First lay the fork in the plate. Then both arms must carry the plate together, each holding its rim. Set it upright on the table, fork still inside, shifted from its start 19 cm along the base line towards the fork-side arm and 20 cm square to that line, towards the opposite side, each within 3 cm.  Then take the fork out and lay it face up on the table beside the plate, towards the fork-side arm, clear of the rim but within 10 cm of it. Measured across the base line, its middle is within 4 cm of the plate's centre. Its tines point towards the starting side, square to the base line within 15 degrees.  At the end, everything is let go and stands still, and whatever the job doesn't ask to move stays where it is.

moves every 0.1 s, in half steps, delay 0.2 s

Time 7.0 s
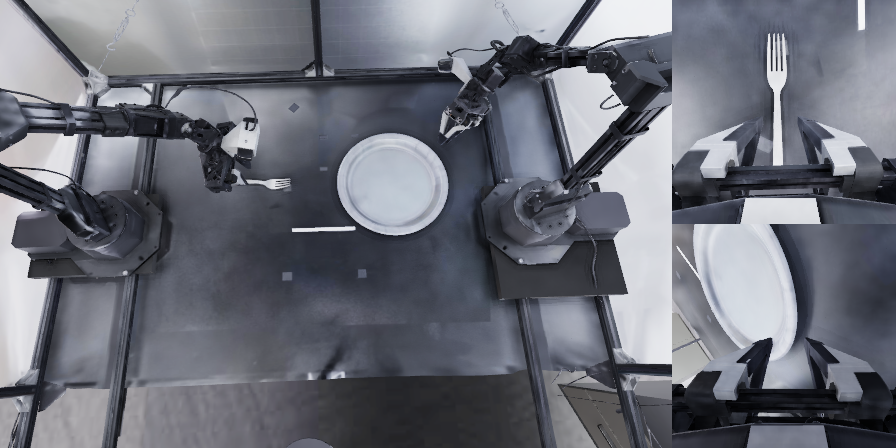C571 R562701370455578457559563551035 L447702348536593498493501400038

R499492504 L487514500
R499492504 L487514497
R499492504 L486514498
R499492504 L486512498
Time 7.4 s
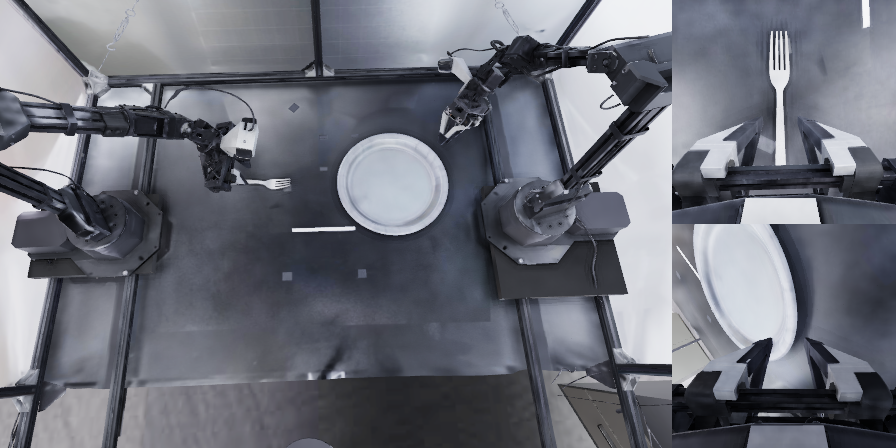C571 R562701370455578457559563551035 L446704349536593499493501400038

R499492504 L487512500
R498490506 L488512498499500502500
R497492503 L488514498
R499492504 L487514497
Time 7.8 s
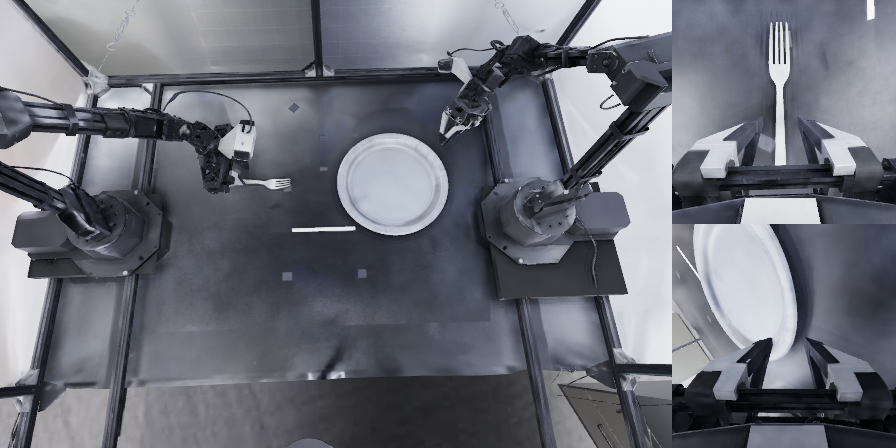C571 R562701370455578457559563551035 L445706349536593499493501400038

R498492506 L488512498
R497492503 L488514498
R499492504 L491514498
R499492504 L493516496
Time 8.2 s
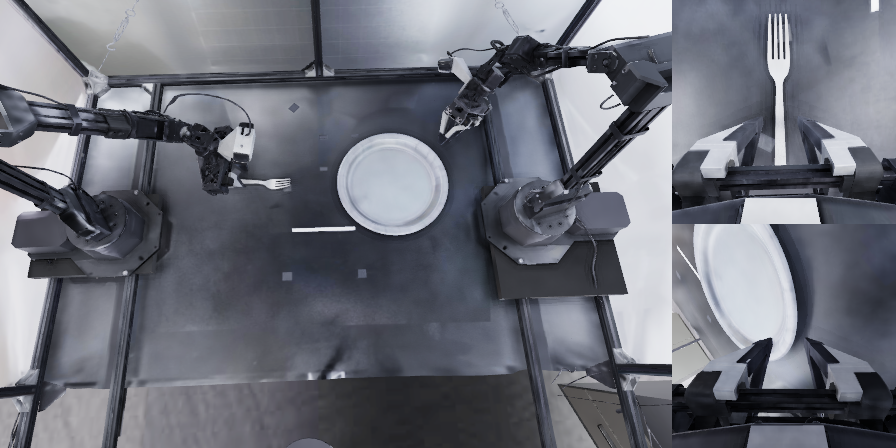C571 R562701370455578457559563551035 L444708349536593499493501400038

R498492506 L493518496
R499492504 L493516496
R499492504 L494514498
R498490506 L494516498
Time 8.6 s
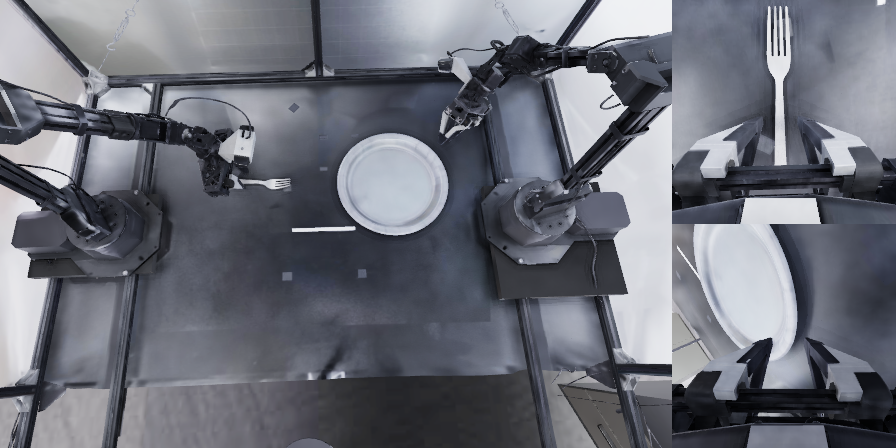C571 R562701370455578457559563551035 L444710349536593499493502400038

R499492504 L494514498
R497492503 L494516498
R499492504 L493516496
R498492506 L500500500
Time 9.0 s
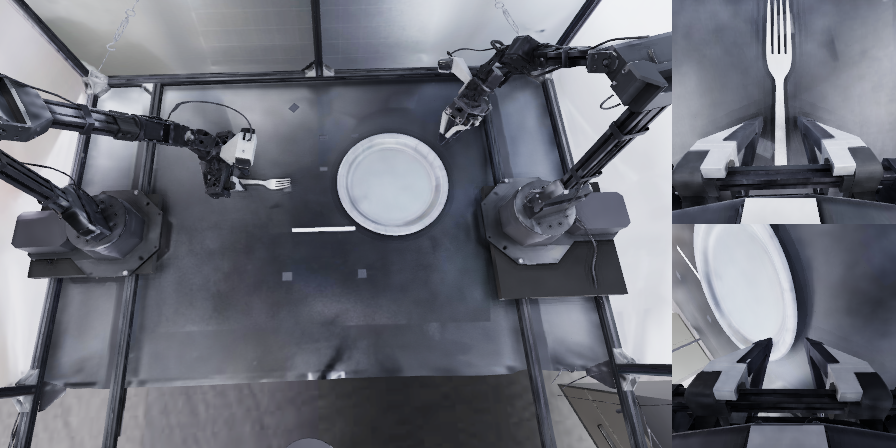C571 R562701370455578457559563551035 L444713349536593499493502400038

R499492504 L500500500500500500500
R499492504 L498500499
R499492504 L498496499
R500492503 L497496497
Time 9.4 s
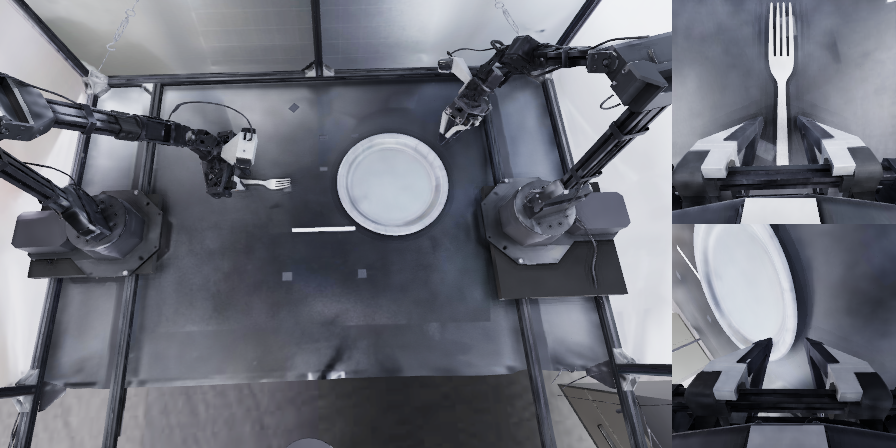C571 R562701370455578457559563551035 L444713350537593499493502400038

R499492504 L500494497
R497492503 L500494497
R499492504 L500490497500500500489
R497492503 L500488497500500500489
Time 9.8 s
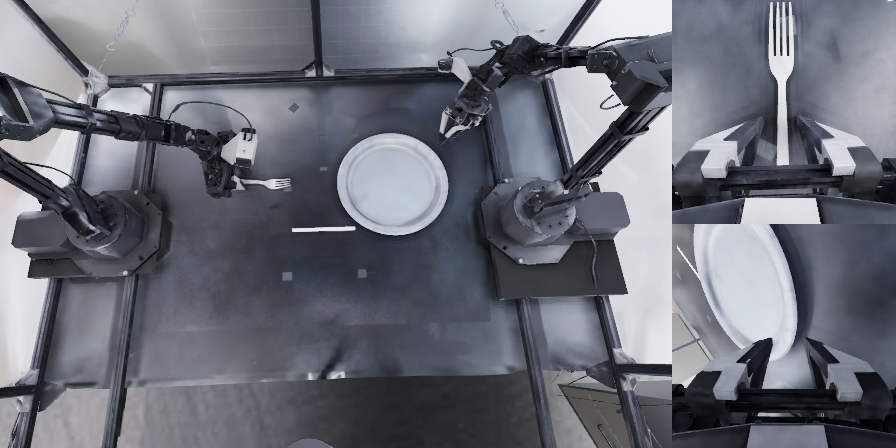C571 R562701370455578457559563551035 L444713350537593500493502400038

R499490504 L500490497498502499466
R499492504 L504488498501502496472
R497492503 L503490500503500497486
R497492503 L504490501503500497491
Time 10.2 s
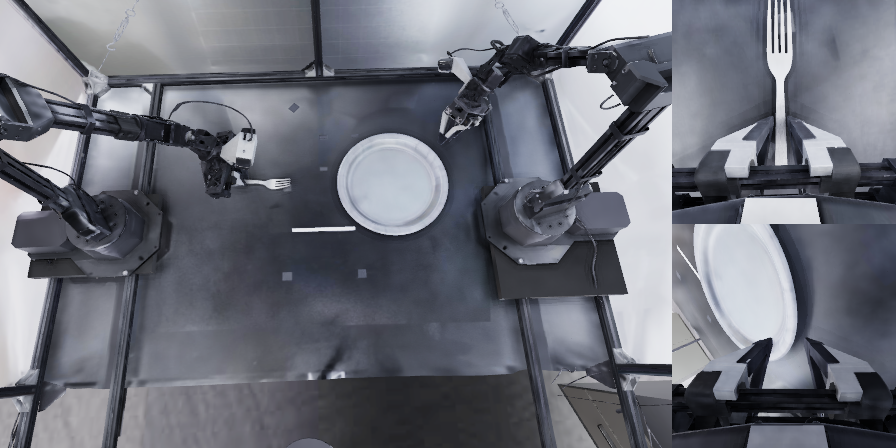C571 R562701370455578457559563551035 L444713349536593498492501400010

R499492504 L503490500501500498491
R499492504 L501490498501500498491
R497492503 L503464497
R499492504 L504436498
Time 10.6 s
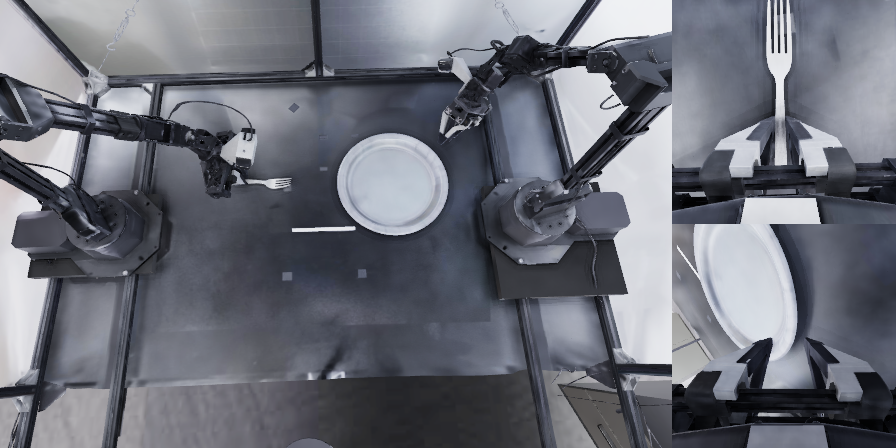C571 R562701370455578457559563551035 L444713349536593499493502400010

R499492504 L524404500501500496491
R499492504 L540386503503498497491
R499492504 L564406502504496495491
R499492504 L577436500505496497491
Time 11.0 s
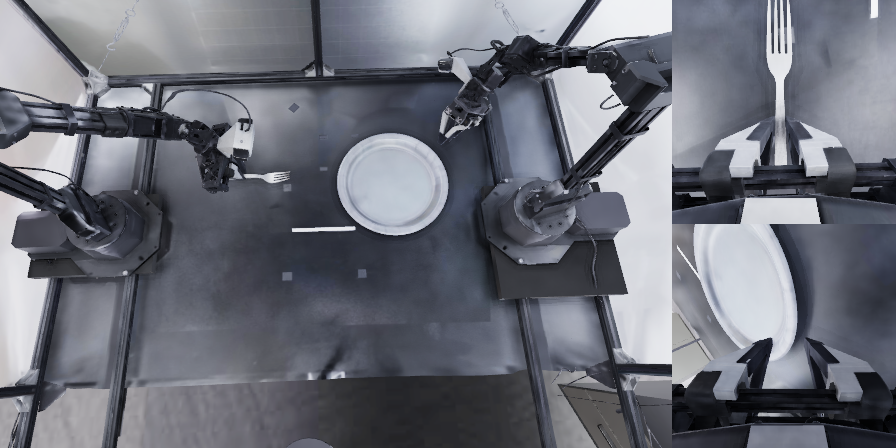C571 R562701370455578457559563551035 L445703349536593499496500400010

R499492504 L584458498504496498491
R499492502 L562472498
R497494503 L564482499501500498500
R497494503 L574488503501496498500
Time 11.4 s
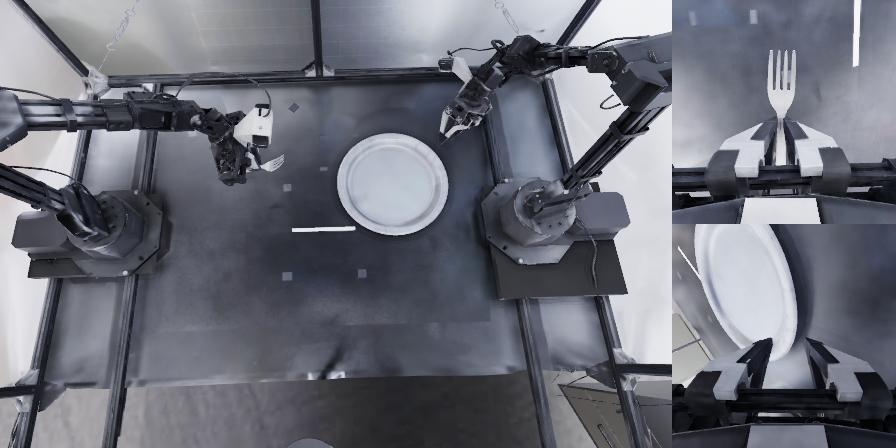C571 R562701371454578457559563551035 L457693349536593501500501400004

R497494503 L587490500501494498500
R499494504 L566488496
R499494502 L568488497503496497495
R499494502 L577486500503494497494
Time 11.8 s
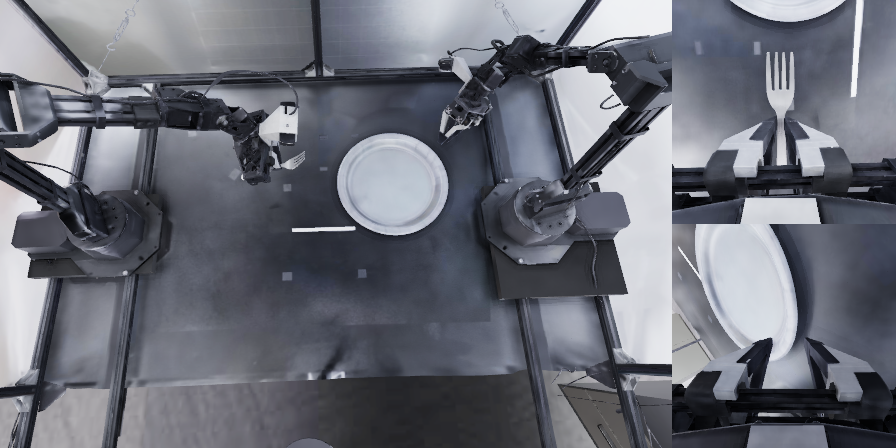C571 R562701371454578457559563551035 L470693349535594501503500400006

R499494502 L588486499501494496494
R499494502 L569484496
R499494502 L568484497503496497494
R499496502 L577482500503494497494
